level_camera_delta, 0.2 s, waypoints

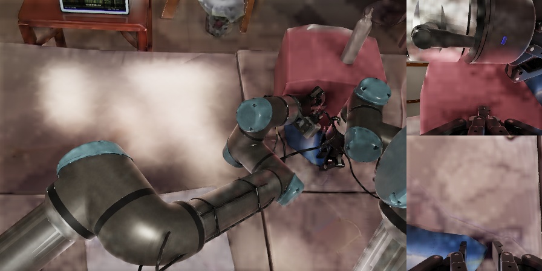R 453 853 565, 0 100 0, 0 0 -100, 38. L 418 719 670, 78 37 50, -31 93 -20, 0. Camera 868, 9 80 59, 99 -11 0

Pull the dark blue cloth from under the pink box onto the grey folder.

R500503499499500500462 L500500500500500500501
